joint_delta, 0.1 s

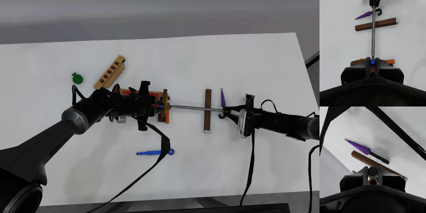R joints -22 133 -52 -87 -49 -19, 390 -235 49, 43 66 -62, -86 10 -49, 18. L joints -25 119 -72 -60 33 -54, 385 16 144, 21 -64 -74, -93 9 -35, 9. Camera 177 18 774, 31 -1 -95, -3 -100 0

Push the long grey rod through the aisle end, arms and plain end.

R511502502518505493485 L500500500500500500491
